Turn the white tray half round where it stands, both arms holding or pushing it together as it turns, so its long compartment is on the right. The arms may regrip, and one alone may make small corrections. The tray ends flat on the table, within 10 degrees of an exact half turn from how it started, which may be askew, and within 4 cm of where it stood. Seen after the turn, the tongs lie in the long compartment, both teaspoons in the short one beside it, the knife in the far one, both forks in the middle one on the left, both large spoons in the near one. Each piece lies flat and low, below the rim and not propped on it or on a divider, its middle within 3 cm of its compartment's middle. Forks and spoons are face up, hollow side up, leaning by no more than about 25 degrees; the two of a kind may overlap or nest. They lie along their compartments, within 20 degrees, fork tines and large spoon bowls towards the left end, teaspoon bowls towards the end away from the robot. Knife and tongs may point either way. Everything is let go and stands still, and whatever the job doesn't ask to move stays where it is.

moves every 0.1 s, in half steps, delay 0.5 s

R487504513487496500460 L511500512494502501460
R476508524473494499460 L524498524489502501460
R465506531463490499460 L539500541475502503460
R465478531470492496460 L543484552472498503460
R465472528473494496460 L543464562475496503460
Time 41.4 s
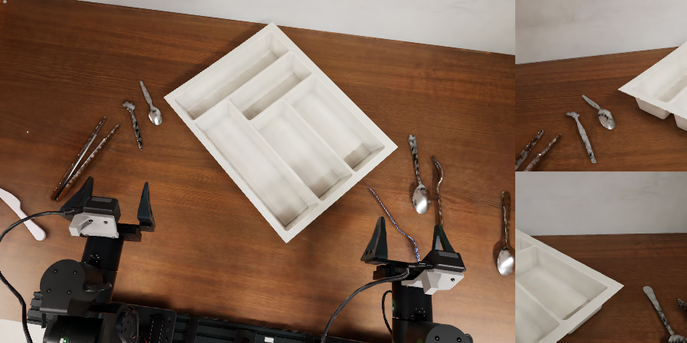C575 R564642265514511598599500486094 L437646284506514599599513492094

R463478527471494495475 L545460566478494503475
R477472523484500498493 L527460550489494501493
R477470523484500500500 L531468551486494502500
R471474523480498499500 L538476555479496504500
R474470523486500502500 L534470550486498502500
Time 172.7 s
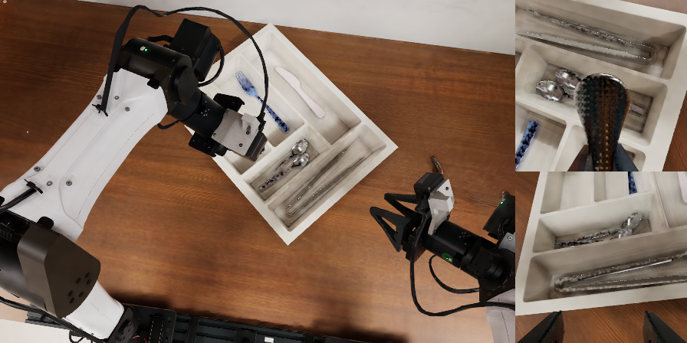C575 R556648275440556557578523558042 L495646300555582484451516414012

R583534515466530478500 L464554548527514550490
R584534513466530478500 L463556547526514551490
R585534512466530478500 L465556544526516551490
R585534512467532477500 L466556542526516551490
R585534512467532477500 L471558533522514546490
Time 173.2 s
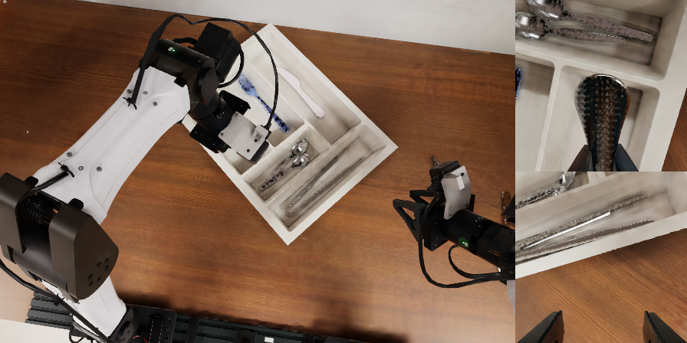C575 R570655278458574552588520543042 L490658307528596494440513421012

R584532510466532478500 L471560523519512541490
R560522504477524484500 L473546509511508532490
R555520505480522484500 L473548496503504522490
R551516507481520485500 L478546495500502516490
R551518510480520487500 L482548493498502512490
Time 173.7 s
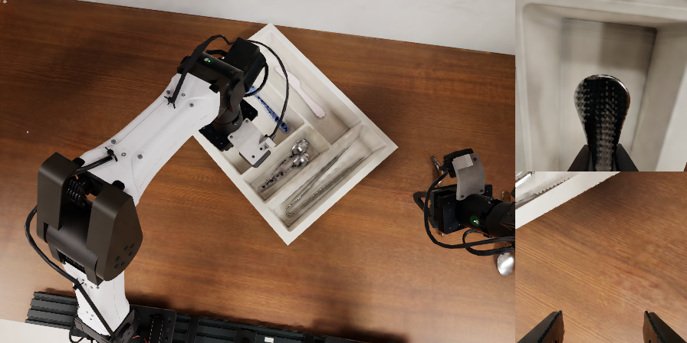C575 R584662281477589540596514524042 L487670315501600508430506429012

R537514504485514490500 L483540489497502510490
R533512503487512490500 L484536488497502510490
R530508504489510491500 L486532489497502510490
R529510505491510493500 L485532490498502509490
R526510506489510494500 L486534489495502509490
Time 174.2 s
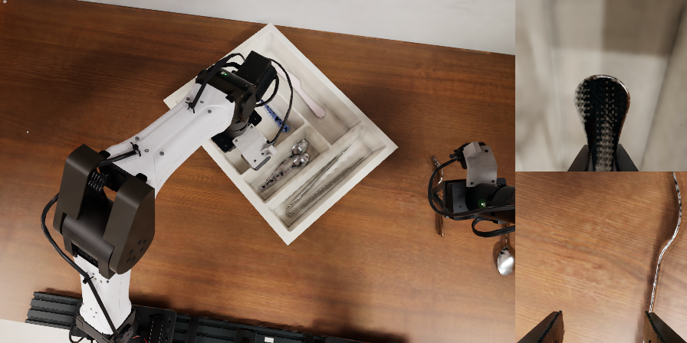C575 R595666283490595528599507510042 L486677317492599514428504431012

R525510504491510495500 L486532489495502509490
R523508506492508494500 L486530489497502508490
R522508505492508494500 L487530490498502509490
R518506504494506495500 L484524488497502508490
R513504503495504496500 L486520489497500508490
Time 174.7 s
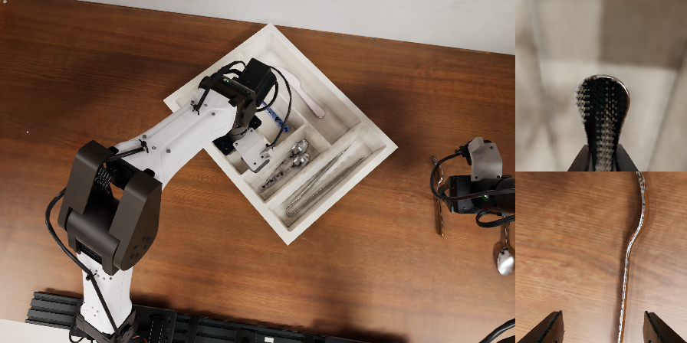C575 R600669283496597522600503504042 L486681317492599514428504431012

R509502502 L486516489497500508490
R508500503 L486516489497500508490
R506500502 L486516489497500508490
R506502502 L486516489497500508490
R504502501 L489512491498500506490
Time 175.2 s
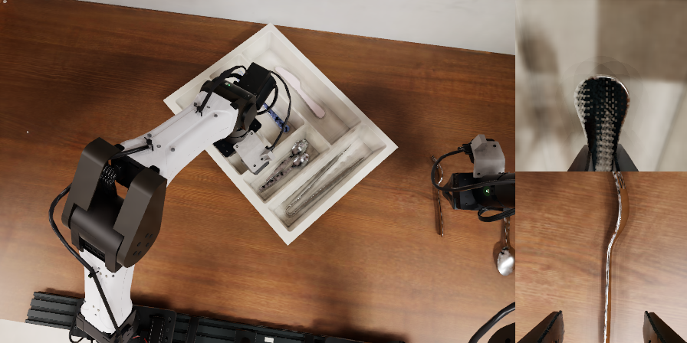C575 R602670284499598519600500501042 L486684317491599514428503431012

L492508497
L496502499
hold
hold
hold
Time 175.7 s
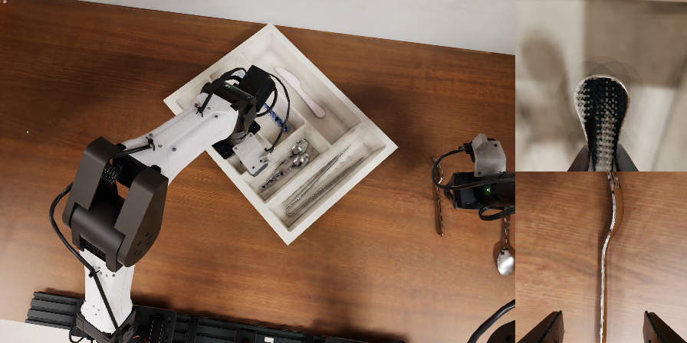C575 R603670284500598518600500500042 L484686316489599512428501431012

hold
R500512503 L501500498500502500514
R499524504 L500500500500500500510
R499536507 L505470509505500497508
R496544505 L513442518509500495500
R491548498 L516424525513500493500
R488558493495500503500 L517406524513500493500
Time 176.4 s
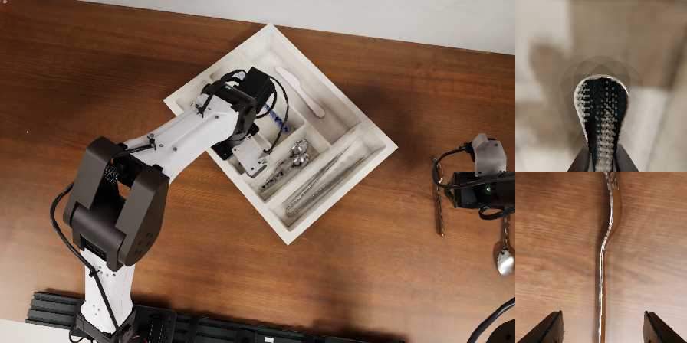C575 R603670284500598517600500500042 L484686316488599512428500431013

R485562493493500505500 L512398517511500493500
R483560492493498505500 L512396514511500493500
R480552489493498505500 L513406516512500492500
R483542489495498503500 L513418513511500493500
R483536489 L510426510508500493500
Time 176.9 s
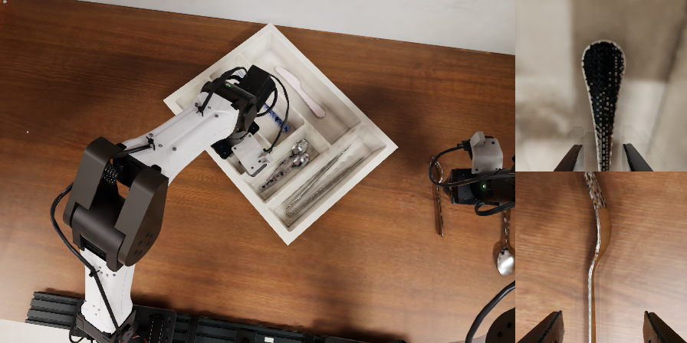C575 R606675287502598520600498499042 L484683316487598512427499431022

R483534489 L510430510509500492500
R482534488 L510434513509500492500
R482534488 L510434510509500492500
R483534486 L511432512509500492500
R484534488 L510434510509500492500
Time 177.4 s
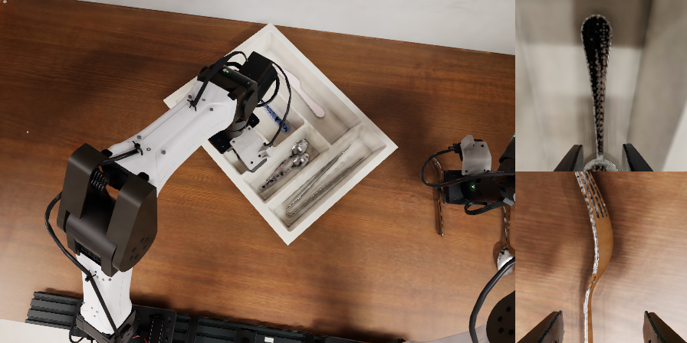C575 R606682288501598519600499499042 L483674315486598510427496431022

R483530486 L511440512509500492500
R483524486 L510448510511500493500
R484520485 L511452512512500492500
R484518485 L510454510509500492500
R484518485 L510454510509500492500
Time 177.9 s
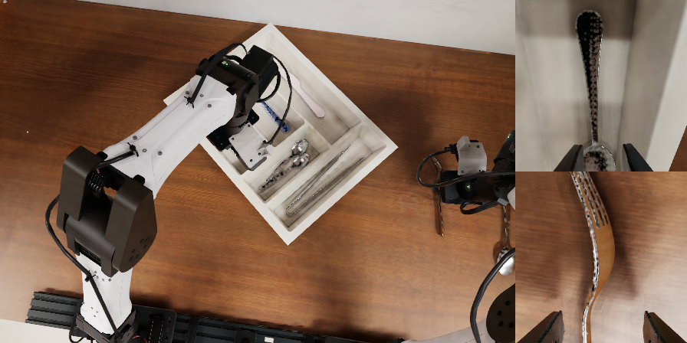C575 R606685289501598519600499499042 L483670315485598509427495432022

R484518485 L510454510512500492500
R487514490 L508460509509500492500
R494506495 L506472505507500495500
R497504498 L505490504
hold
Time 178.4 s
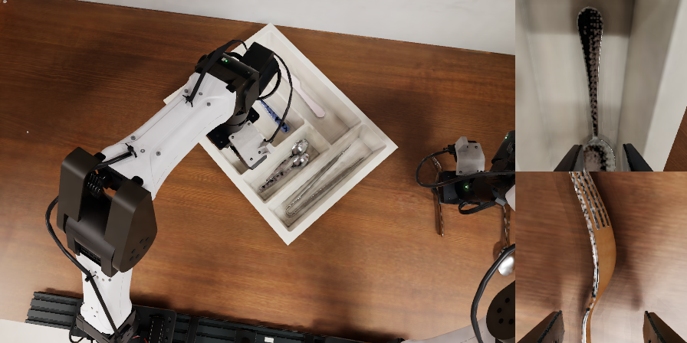C575 R605687289501598519600499499042 L483668315485598509427495432022

L501504498
L501504498
L501504498
L500504500
L500504500
